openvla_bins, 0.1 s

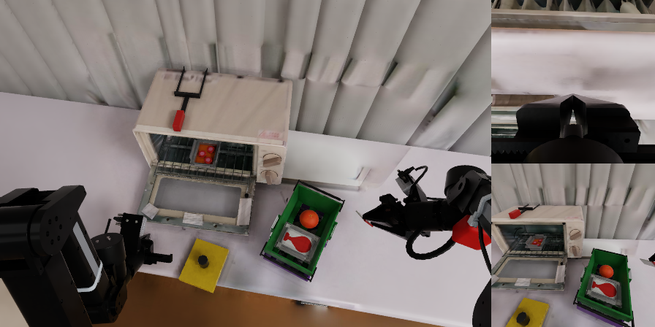R 271 122 702, -61 18 77, -73 -50 -46, 29. L -239 183 798, 11 -26 96, -99 -11 9, 0. Camera 793, 0 -53 -84

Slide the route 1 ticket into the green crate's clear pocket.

125 128 125 119 131 139 71 128 128 128 128 128 128 0
